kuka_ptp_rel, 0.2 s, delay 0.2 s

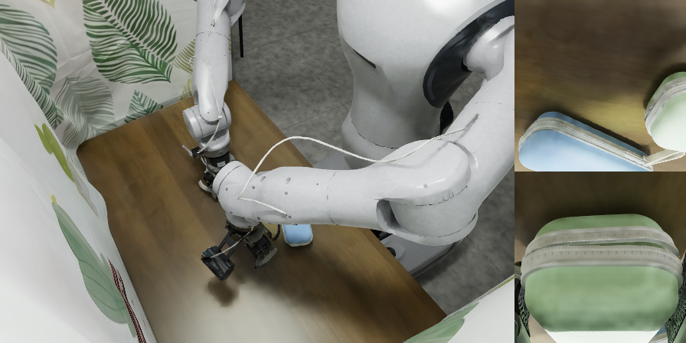R joints -7 -58 -22 -82 149 28 -40, 397 -97 20, -1 27 -96, -100 -1 1, 83. L joints -4 -73 28 -73 -62 54 -27, 441 98 74, 1 0 -100, 28 -96 0, 120. Camera 587 410 873, -28 -50 -82, -87 50 -1

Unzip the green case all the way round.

R: PTP_REL {A1 0.62, A2 4.09, A3 -0.95, A4 -2.41, A5 -2.52, A6 1.77, A7 1.84}
R: GRIP(60.5)
L: PTP_REL {A1 -0.59, A2 1.80, A3 0.60, A4 -4.74, A5 -16.81, A6 0.78, A7 16.08}
L: GRIP(120.6)
